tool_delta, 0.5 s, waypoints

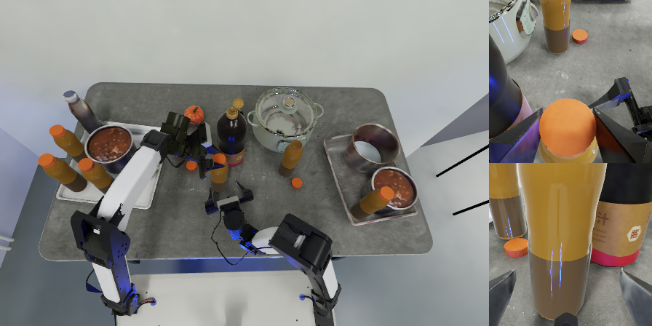R -25 880 352, -31 21 93, 95 0 31, 88. L -35 750 389, 75 65 9, 15 -3 -99, 41. Camera 949, 5 89 45, 100 -5 0

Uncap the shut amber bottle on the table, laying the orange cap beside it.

R495501546500499499501 L501501506499505504459
